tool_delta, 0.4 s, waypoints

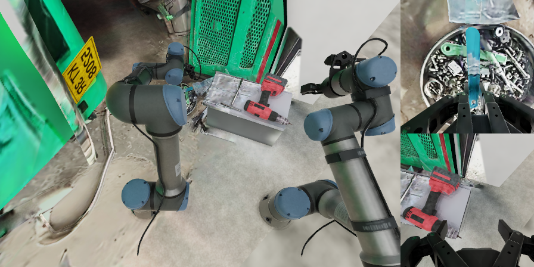R 443 666 514, 3 88 47, 100 0 -7, 88. L -132 1007 778, -7 100 -4, 36 -1 -93, 20. Camera 1068, 0 89 45, 100 0 0

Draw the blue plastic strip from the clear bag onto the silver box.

L497500488500500500480
